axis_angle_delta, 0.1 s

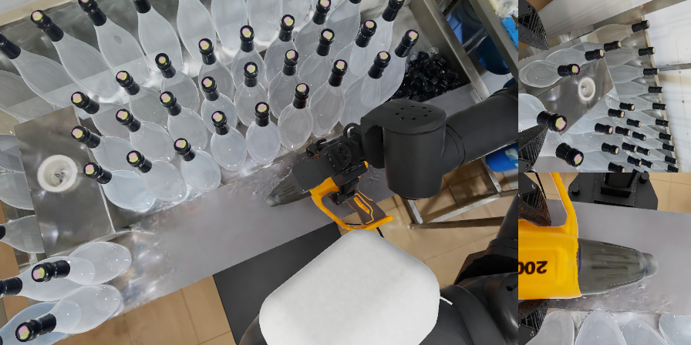R 281 -135 65, -1 17 -99, 99 11 1, 87. L 272 554 325, 72 -39 -58, -48 -88 0, 92. Camera 201 48 845, 18 -7 -98, -35 -93 0

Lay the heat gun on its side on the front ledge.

right position: 0.0 1.6 -0.4; rotation: 0.21 0.88 -0.43 0.7; gripper: 4.6
